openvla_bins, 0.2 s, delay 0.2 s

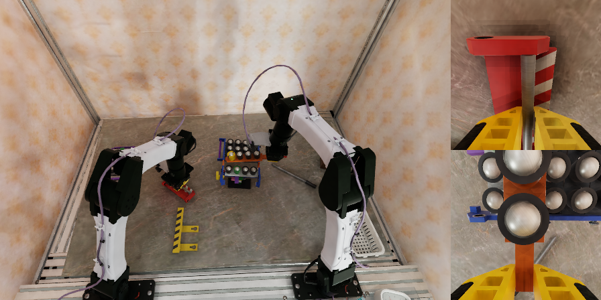R 159 20 844, -11 57 81, 6 -81 58, 14. L -173 135 916, -4 64 77, 59 -60 53, 9. Camera 833, 2 -62 -78

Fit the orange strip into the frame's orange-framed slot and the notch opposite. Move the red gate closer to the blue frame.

128 127 128 128 128 128 0 128 128 128 128 128 128 0
